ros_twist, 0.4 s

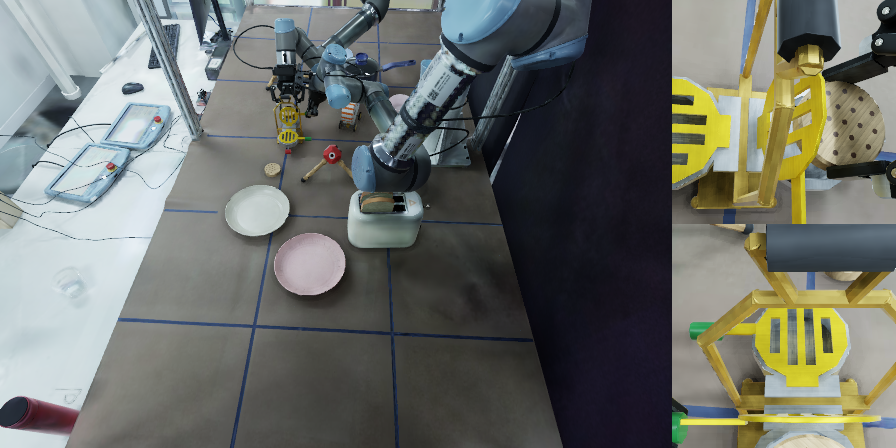R 598 -71 95, -2 51 -86, 100 4 0, 62. L 514 -44 106, 35 -21 -91, 4 -97 24, 16. Camera 371 1121 1008, 1 -57 -82, -100 -4 1

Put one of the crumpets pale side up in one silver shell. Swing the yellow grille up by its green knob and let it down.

right_twist: {linear: {x: -0.001, y: 0.009, z: -0.032}, angular: {x: 0.00, y: 0.00, z: 0.00}}
right_gripper: {position: 0.022}
left_twist: {linear: {x: 0.000, y: 0.000, z: 0.000}, angular: {x: 0.00, y: 0.00, z: 0.00}}
left_gripper: {position: 0.000}
